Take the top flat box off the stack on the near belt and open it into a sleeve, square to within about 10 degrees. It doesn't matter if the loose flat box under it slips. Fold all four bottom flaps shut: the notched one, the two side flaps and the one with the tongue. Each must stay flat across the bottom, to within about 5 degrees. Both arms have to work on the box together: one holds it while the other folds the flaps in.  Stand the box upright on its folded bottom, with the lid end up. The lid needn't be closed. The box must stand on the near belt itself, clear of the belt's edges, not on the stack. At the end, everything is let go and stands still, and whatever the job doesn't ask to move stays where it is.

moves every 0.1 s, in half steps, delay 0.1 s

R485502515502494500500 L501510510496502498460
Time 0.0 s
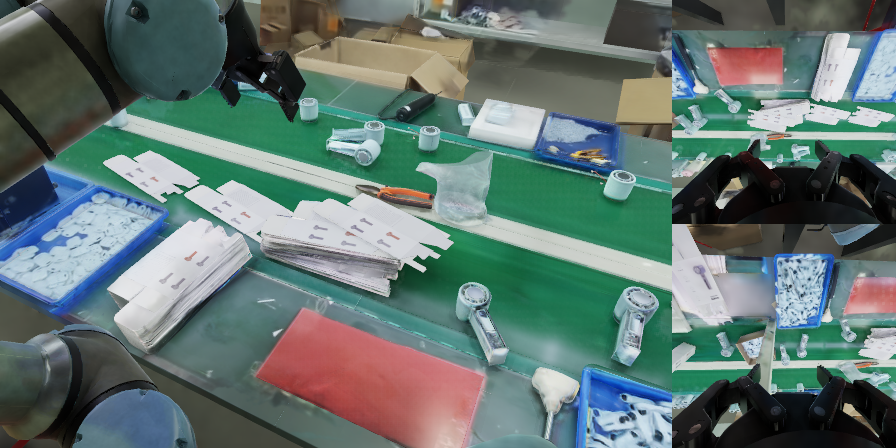C540 R633583318518589543410497544087 L472577398524587542411502545087

R470506528504488500500 L503520518494504496460
R435512564510474503500 L507548545485506489460
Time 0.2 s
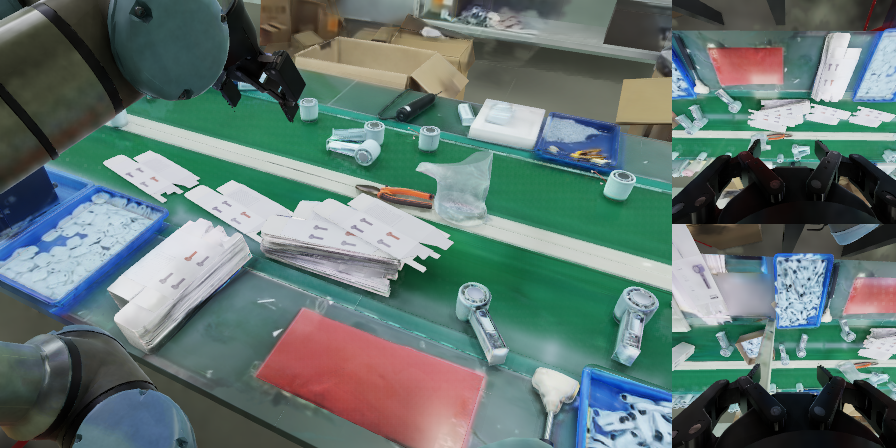C540 R632583319517588544410496542087 L472578399525588541411503546079

R410516588514466503500 L510566561479510484473
R388520610518456505500 L510586581473512478487
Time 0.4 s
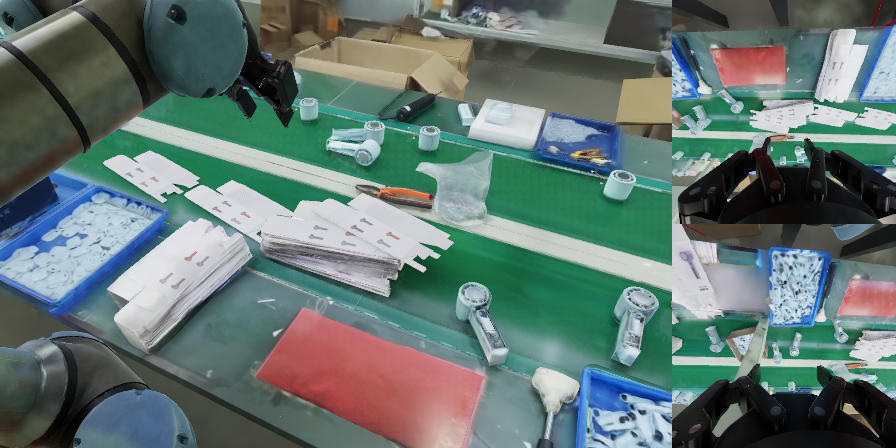C540 R626584325512587548406495535087 L473582403529588537413509548051

R384522612518454505500 L512592585474514476500
R383522616520452505500 L512596589472514476500
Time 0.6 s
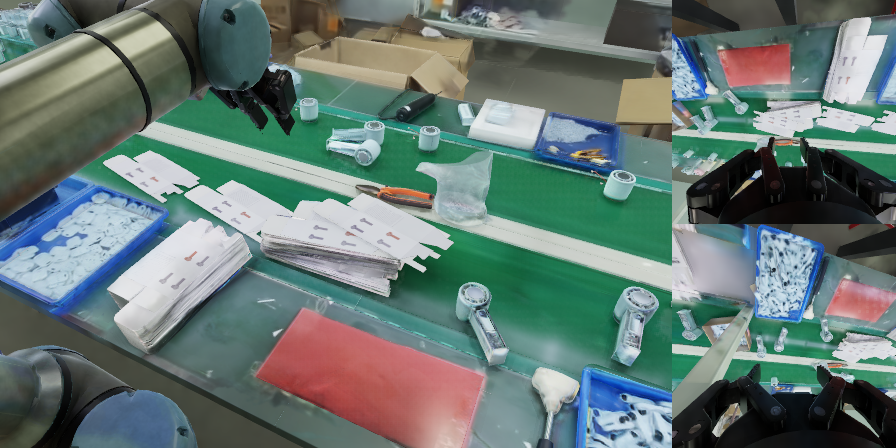C540 R616586335504584554403492521087 L474590410536589528416519550044

R381522616520452505500 L512596589469514478500
R383524616520452505500 L512592589470514476500
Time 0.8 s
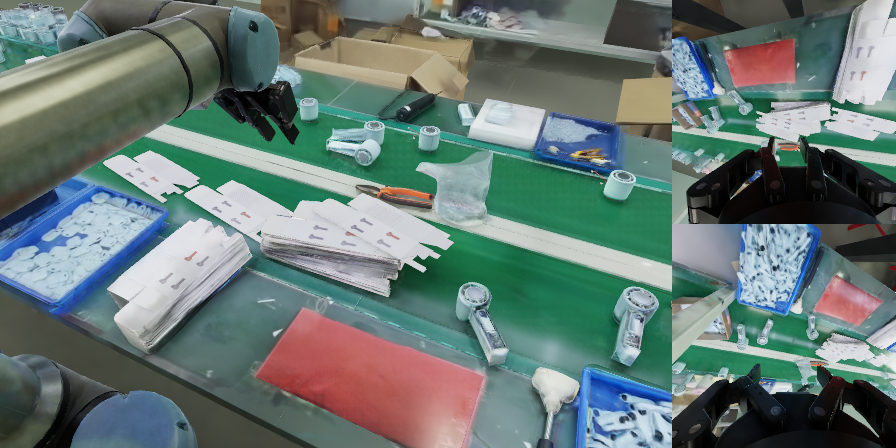C540 R605588346494581559401489505087 L475599418544588518420530551044

R383524616518450505500 L512592591470514476500
R385524618520448505500 L512592591472514476500
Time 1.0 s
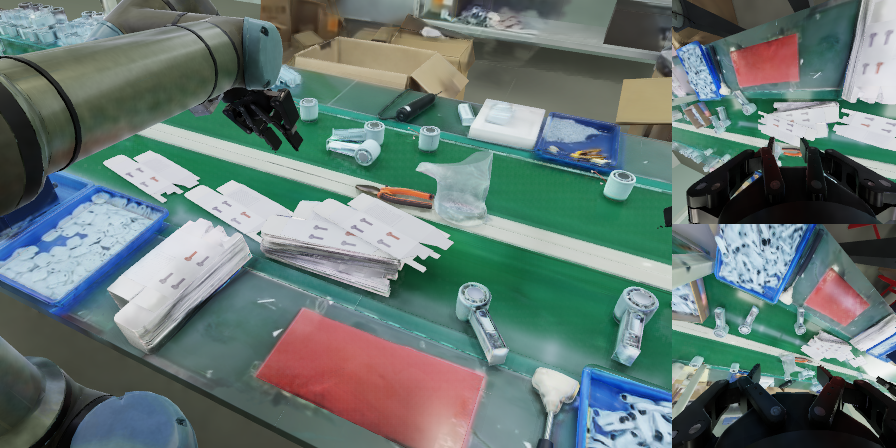C540 R594590356484577562401488489087 L476607427551586507425541551044

R385524618520446505500 L514592591472516476500
R387524620522444506500 L514594589472514476500
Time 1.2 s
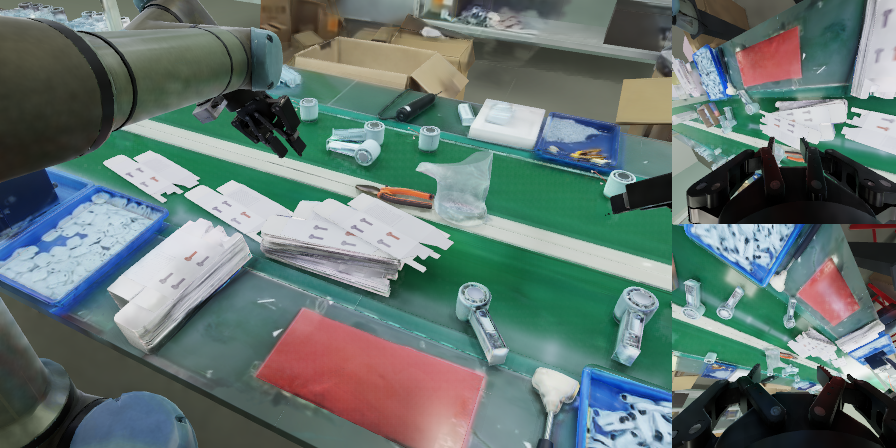C540 R584592367472573563405487472087 L477616435558582497430551550044

R389526620522442506500 L512594591470514476500
R393526623524440506500 L512594589470514476500
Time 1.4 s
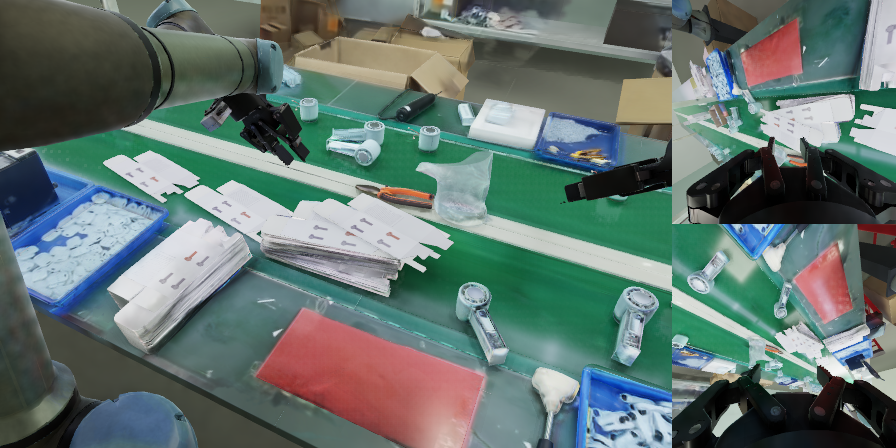C540 R574594378460568561412488455087 L478624443563576486437561548044

R395526623526440506500 L512594591470516476500
R397528625526436506500 L512592589472514476500
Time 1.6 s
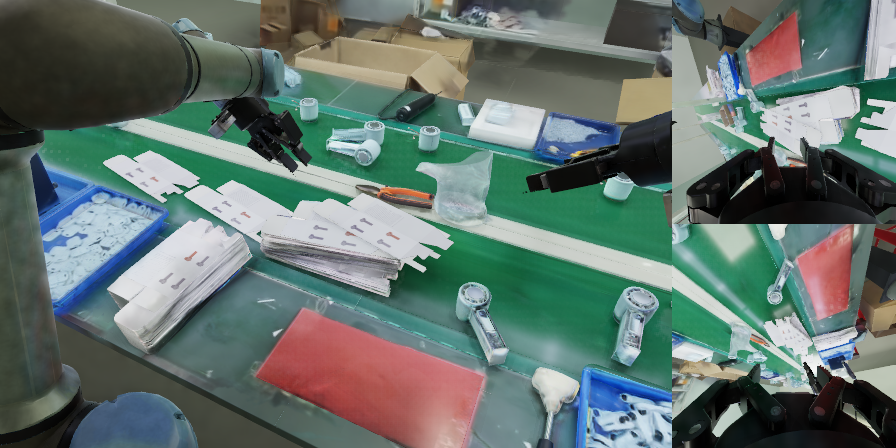C540 R564596389447562557422491438087 L480633451568569476444570545044

R397530625526434506500 L510592591472514476500
R401530621526436506500 L510586585473512478500
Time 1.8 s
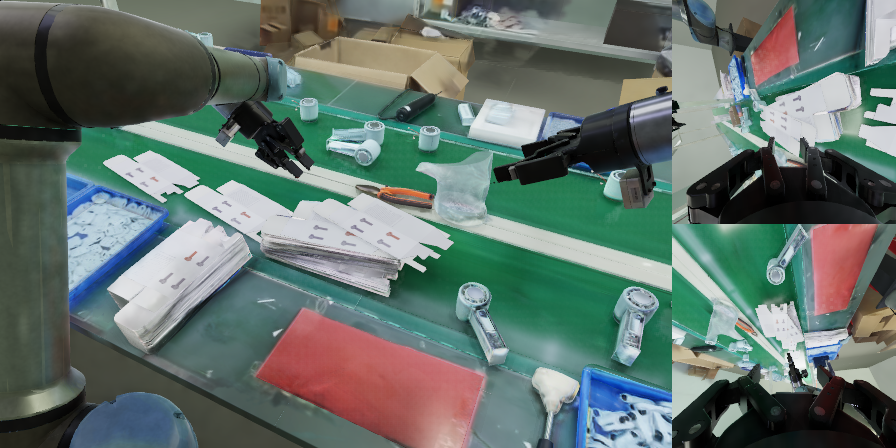C540 R554599401435557550436495423087 L481641459572561467452578540044

R406528616524440508500 L510582581475512478500
R430522587518454505500 L508560557481508485500
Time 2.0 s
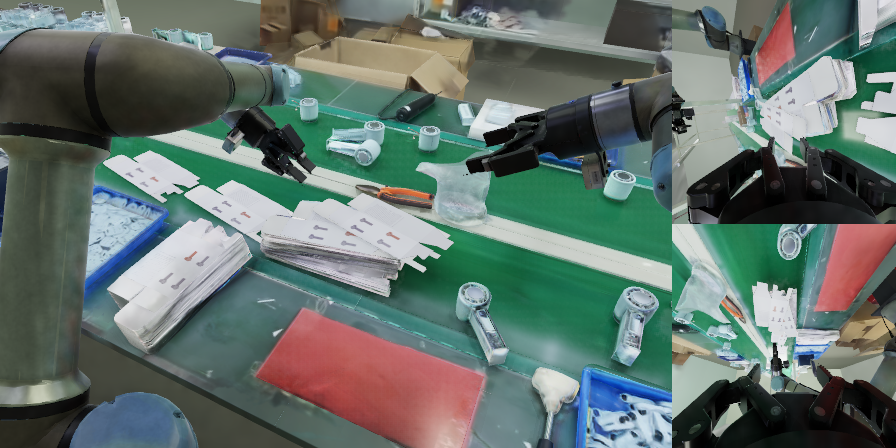C540 R545601412425552540453501412087 L482649467574553459459584535044

R450516561512468503500 L503542540487506489500
R476510526506486500500 L501518516494504496500
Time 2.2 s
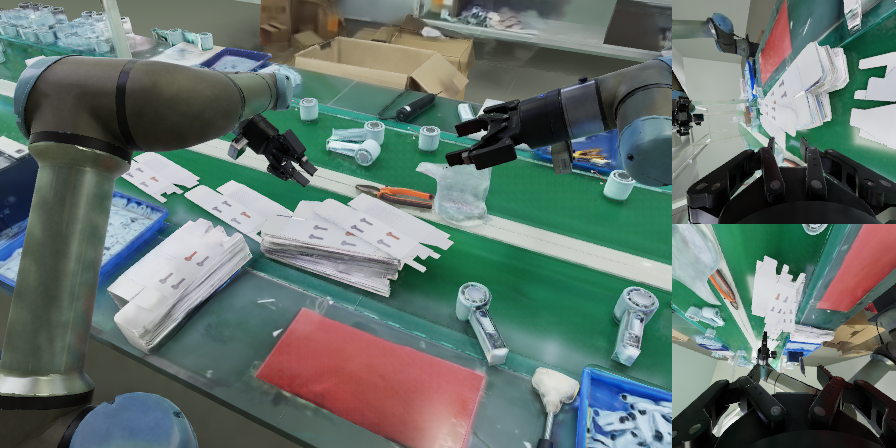C540 R539603419419549532466505406087 L482655472575547454464588531044

R489504511502494500500 L499508508
hold
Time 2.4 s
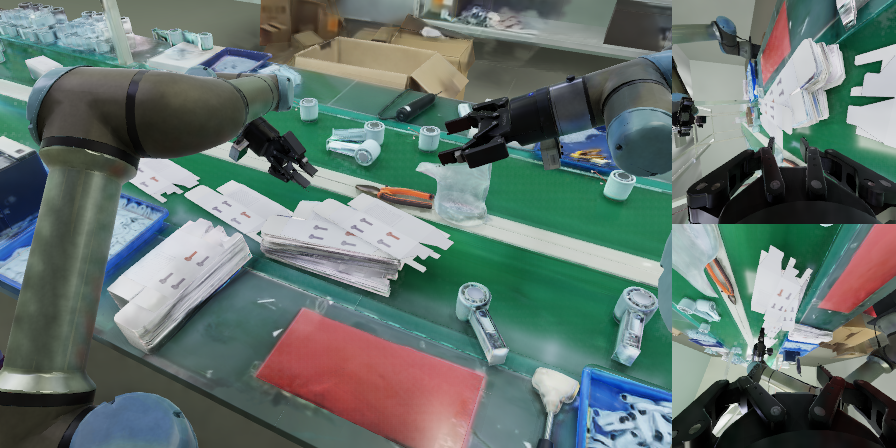C540 R537604422417548529470507405087 L482656473576545452466589530044

hold
hold
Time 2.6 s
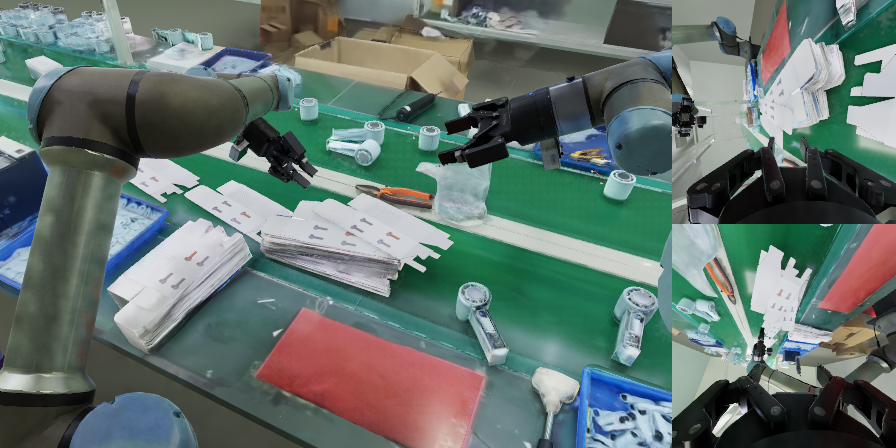C540 R537604422417548529471507405087 L482656473576545452466589530044

hold
L512512497494498494500
L525524494489496485500
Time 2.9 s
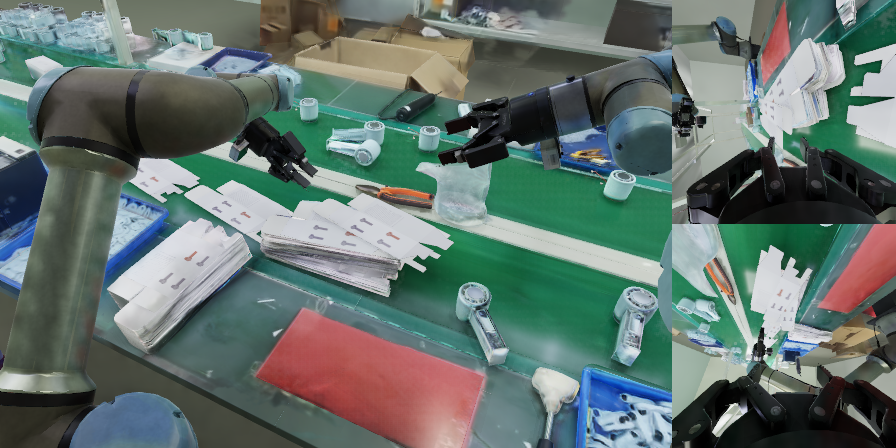C540 R537604422417548529471507405087 L482656473576544452466589530044

L547542487482492475500
L559550482478492468500
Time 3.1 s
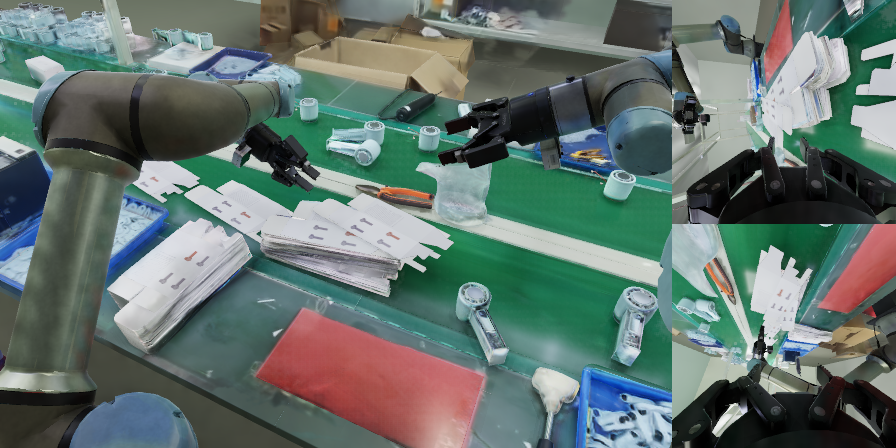C540 R537604422417548529471507405087 L485659473579538452471592525044

L564540474480494474482
L560524472485498483482
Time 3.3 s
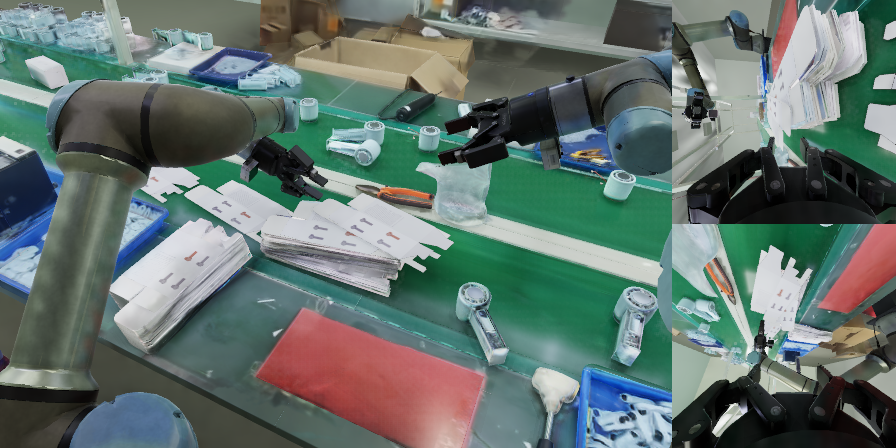C540 R537604422417548529471507405087 L490663471583527451480596518043

L546508475493498491483
L536506478494500494500
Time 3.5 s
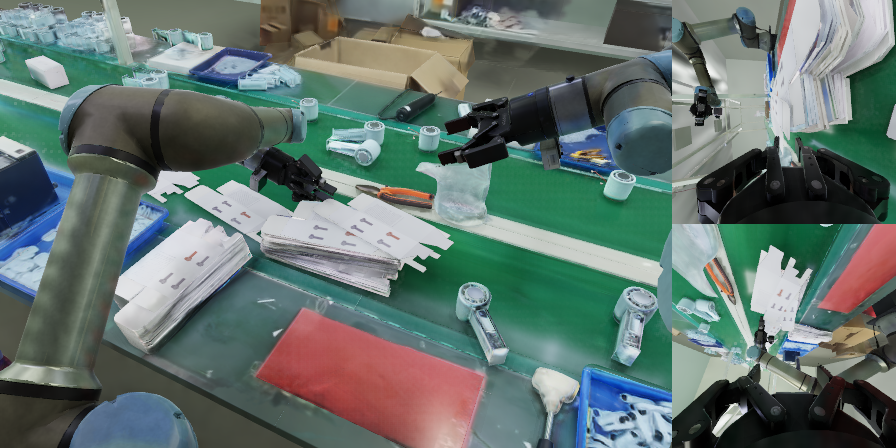C540 R537604422417548529471507405087 L496665468585521451484598514027

L517502487
L510496495
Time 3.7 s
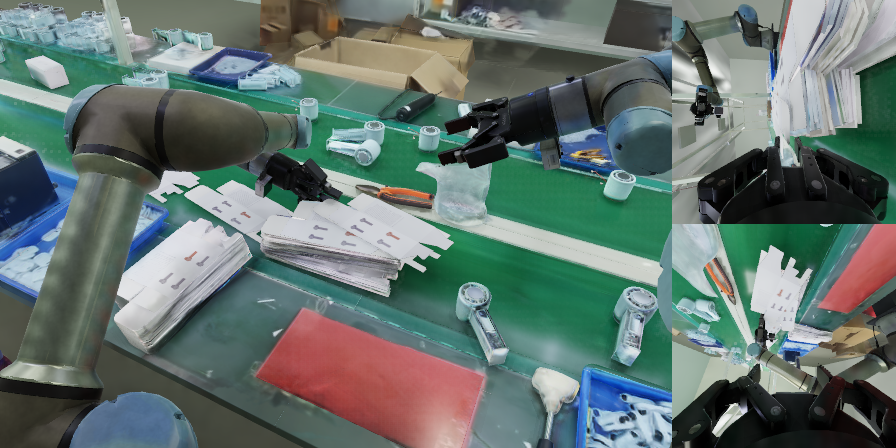C540 R537604422417548529471507405087 L498666467585519451486598512026

hold
hold
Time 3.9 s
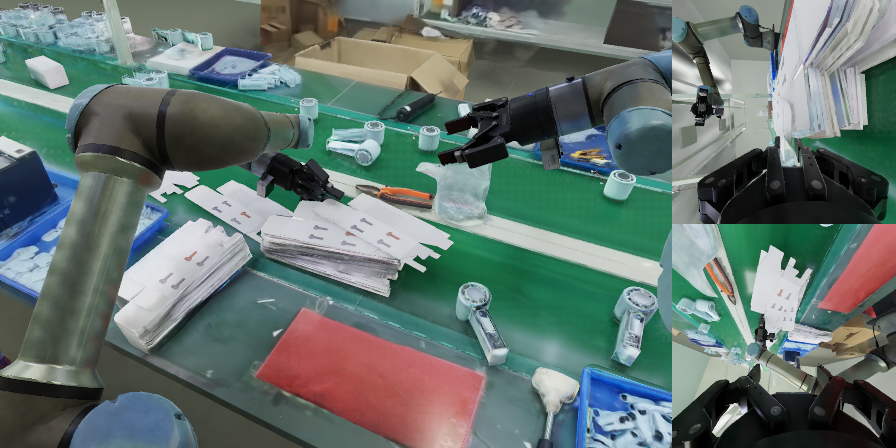C540 R537604422417548529471507405087 L499665466585518451486598512026

L500498500500500500474
L500496500500500500474
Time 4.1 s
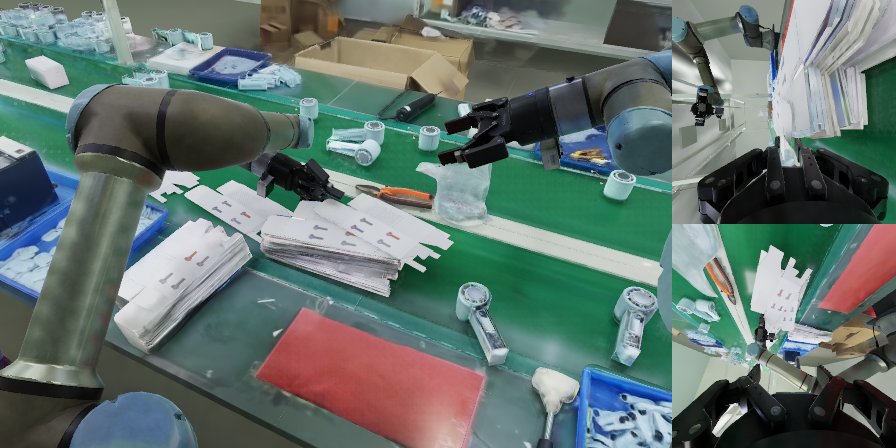C540 R537604422417548529471507405087 L499665466585518451486598512025

L500488498500500500475
L500478496500500500490
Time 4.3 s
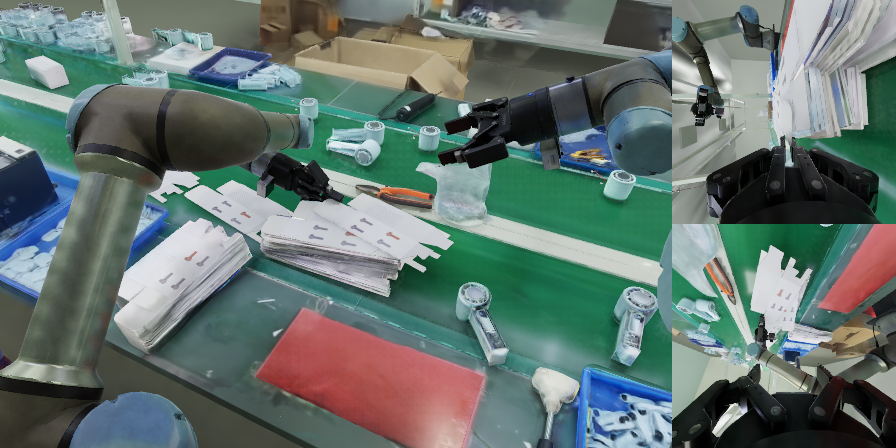C540 R537604422417548529471507405087 L499665466585518451486598512006

L500482496
L500492496
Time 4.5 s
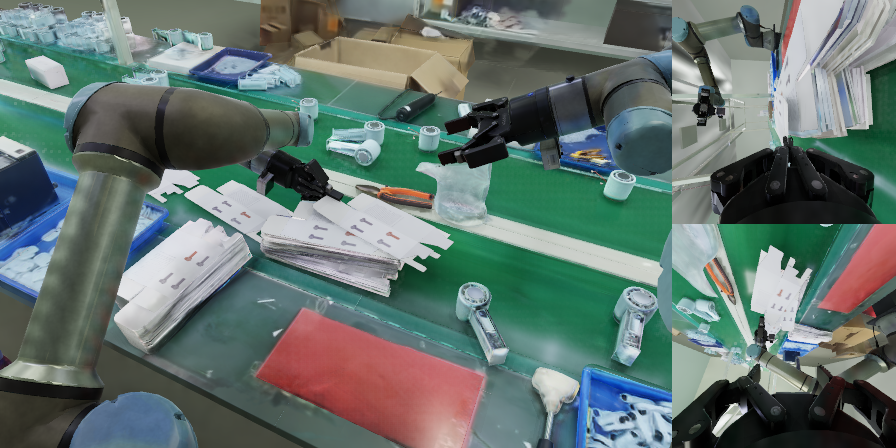C540 R537604422417548529471507405087 L499663466585518451486598512001

hold
hold
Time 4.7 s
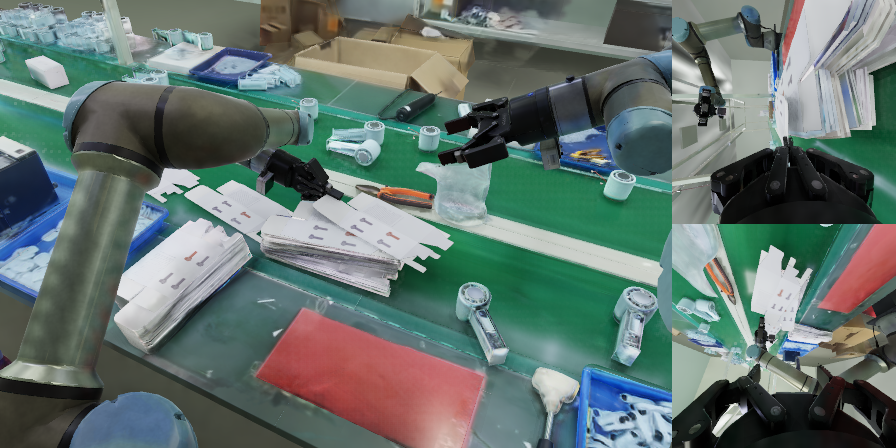C540 R537604422417548529471507405087 L499663466585518451486598512001

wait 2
L505500512500506500499
L510502527500512500499
L512504533502514500499
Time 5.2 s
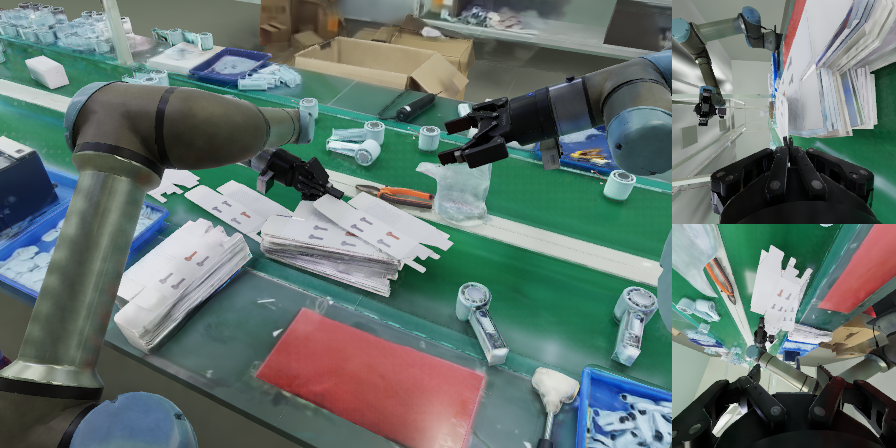C540 R537604422417548529471507405087 L499662467584518449486598512001

L508508527500512500499
L505506514500506500499
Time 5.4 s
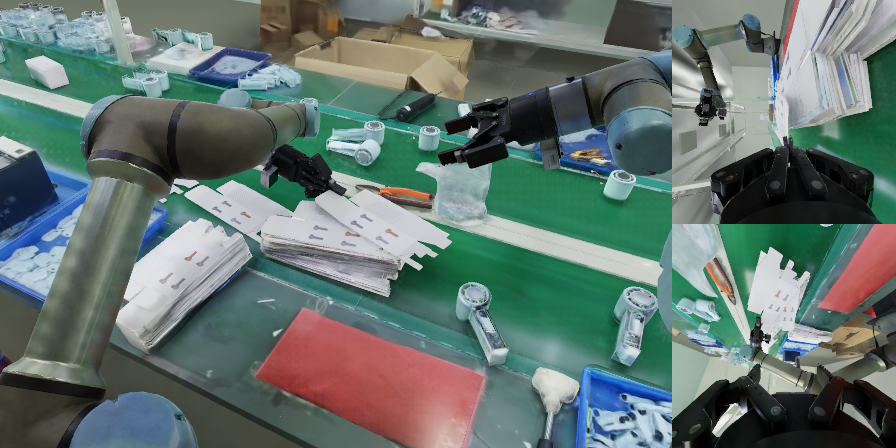C540 R537604422417548529471507405087 L501663470582519445487598513001

L502506506
hold
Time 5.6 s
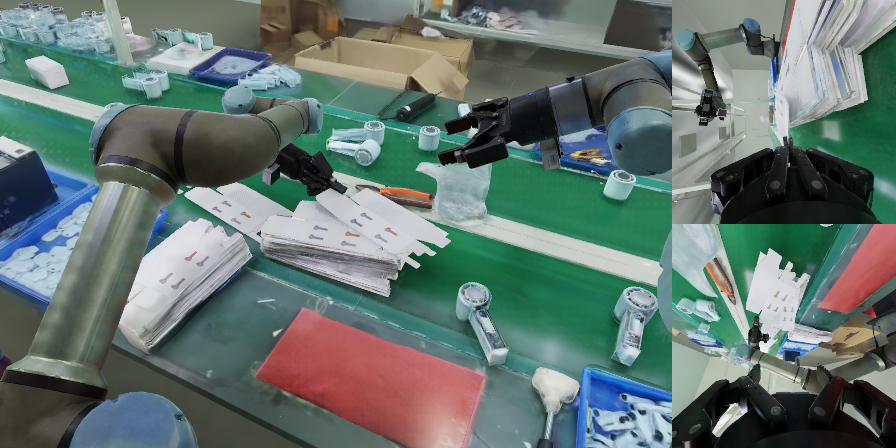C540 R537604422417548529471507405087 L501663471581519444487598514001

hold
hold
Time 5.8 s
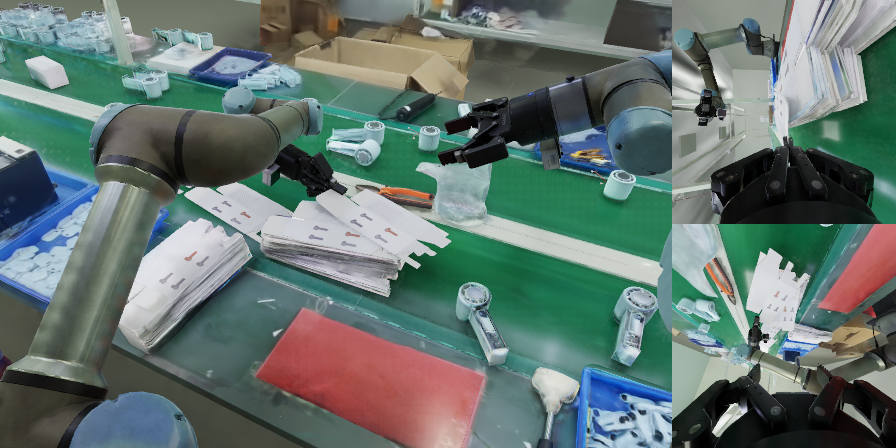C540 R537604422417548529471507405087 L501663471581519444487598514001

L500502500500500500519
L500502500500500500519
